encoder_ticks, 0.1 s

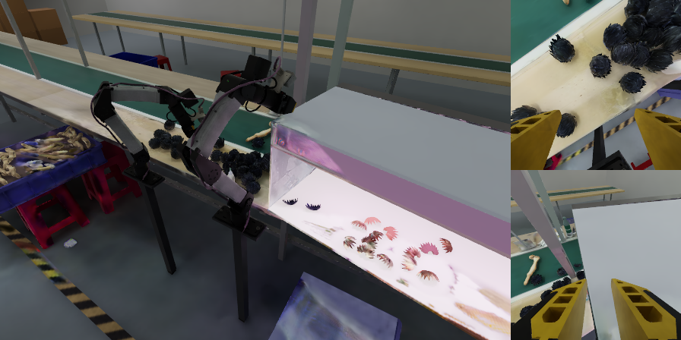R joints -11 55 97 -68 13 5, 211 -360 440, 81 -39 -44, -42 -91 3, 31. L joints -32 70 58 -54 0 0, 236 133 158, 34 -22 -92, -53 -85 0, 94. Camera -605 -729 825, 68 42 -60, 53 -85 0
1918,2679,3149,1271,2195,2100,31,1685,2846,2706,1434,2053,2050,94

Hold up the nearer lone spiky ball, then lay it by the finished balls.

1808,2628,3098,1345,2167,2073,31,1607,2860,2649,1530,2035,2015,94
